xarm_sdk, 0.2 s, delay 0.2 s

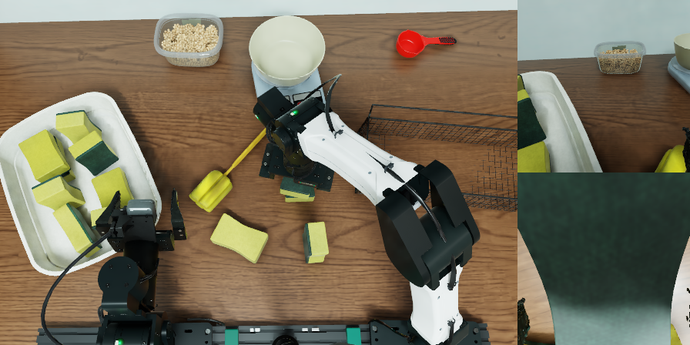R 313 -21 71, -1 0 -100, -25 -97 0, 91. L 242 254 177, 99 4 -16, 3 -100 -9, 92. Camera 17 26 915, 34 3 -94, -1 -100 -4
right.set_servo_cartesian([312.6, -20.5, 70.9, -180.0, 0.4, -14.5])
right.set_gripper_position(835)
left.set_servo_cartesian([242.4, 253.6, 176.7, -150.8, -79.2, -27.2])
left.set_gripper_position(846)

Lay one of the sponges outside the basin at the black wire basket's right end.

right.set_servo_cartesian([305.5, -21.6, 61.6, -180.7, 0.8, -14.2])
right.set_gripper_position(737)
left.set_servo_cartesian([242.4, 253.6, 176.8, -150.8, -79.2, -27.3])
